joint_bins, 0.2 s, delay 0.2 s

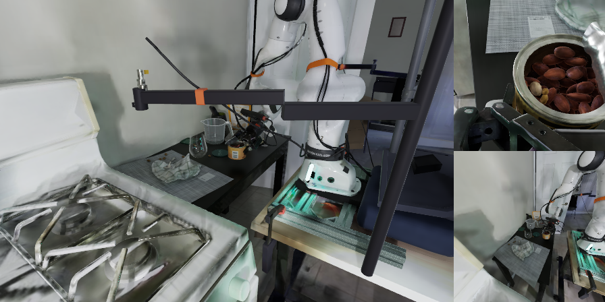R joints -31 19 3 -148 67 121 14, 366 2 69, 20 81 -55, 97 -25 -1, 86. Camera -190 904 539, 51 -75 -41, -83 -56 0

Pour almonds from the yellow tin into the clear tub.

128 132 128 130 129 129 126 201
